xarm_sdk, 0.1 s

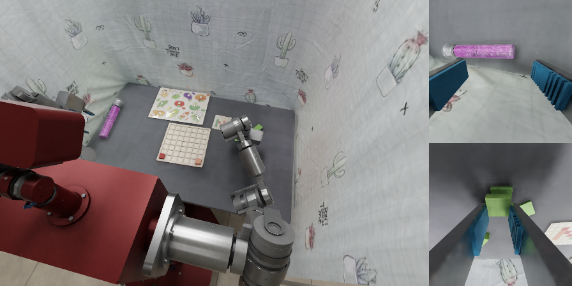R 511 -285 31, 34 -3 -94, 9 100 0, 23. L 374 395 150, 33 1 -94, -94 -3 -33, 74. Camera -36 -268 910, 49 11 -86, 22 -97 0
right.set_servo_cartesian([510.9, -285.3, 30.9, -179.7, 20.1, 175.2])
right.set_gripper_position(263)
left.set_servo_cartesian([374.0, 394.7, 149.9, -160.7, 0.0, -88.5])
left.set_gripper_position(850)

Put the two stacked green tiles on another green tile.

right.set_servo_cartesian([510.5, -283.2, 24.0, -179.7, 20.1, 175.1])
right.set_gripper_position(135)
left.set_servo_cartesian([372.6, 393.6, 148.3, -160.8, -0.1, -88.5])
